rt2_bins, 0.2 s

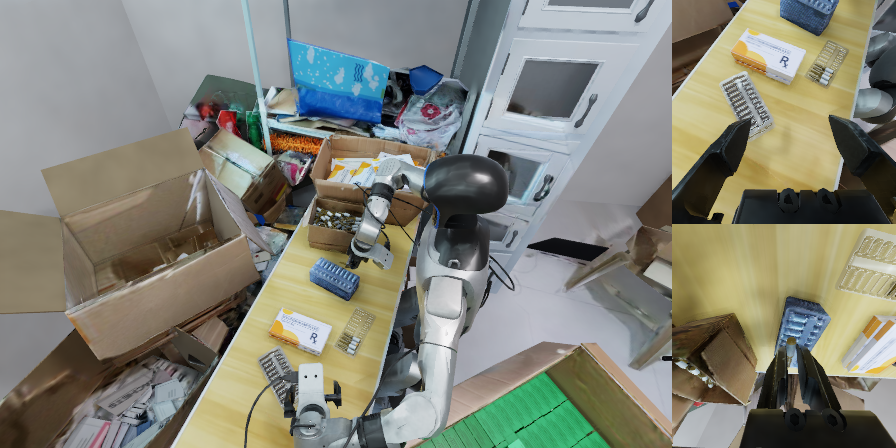R 224 -59 112, 21 -5 -98, 4 100 -4, 9. L 214 285 115, 24 -68 -69, -94 -35 2, 82. Camera 92 515 920, 21 -65 -74, -95 -31 0

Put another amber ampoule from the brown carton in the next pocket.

0 112 165 114 137 129 122 248 128 128 128 128 128 128 0
